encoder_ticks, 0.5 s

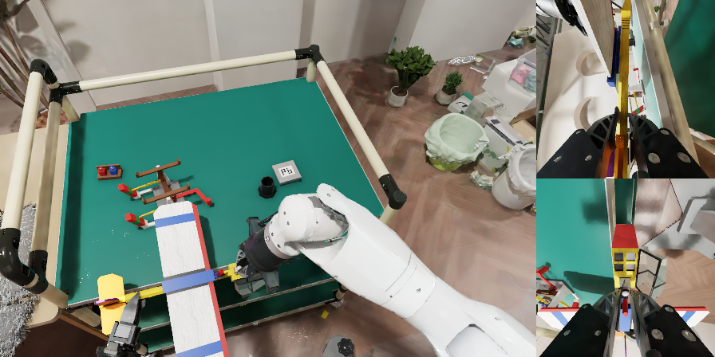R joints -51 -64 45 -88 162 -32 -75, 451 -3 63, 11 50 -86, -99 -5 -16, 15. L joints 62 -32 0 -86 26 24 59, 436 213 63, 92 -38 10, 16 13 -98, 15. Camera 183 14 767, 56 -15 -82, -24 -97 1
1470,1317,2563,1044,3887,1680,1199,15,2756,1689,2052,1071,2349,2321,2719,15

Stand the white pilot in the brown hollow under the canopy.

1469,1315,2561,1051,3887,1685,1204,0,2756,1689,2052,1071,2349,2321,2719,0
